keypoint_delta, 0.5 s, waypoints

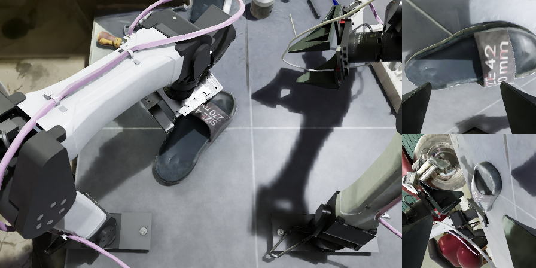R 181 590 329, -87 44 23, 36 88 -30, 86. L -54 613 233, -19 97 13, 77 6 63, 87. Camera 714, -3 96 29, 100 4 0

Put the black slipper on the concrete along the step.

R500500500498496501502504499 L532511518492495517501502493
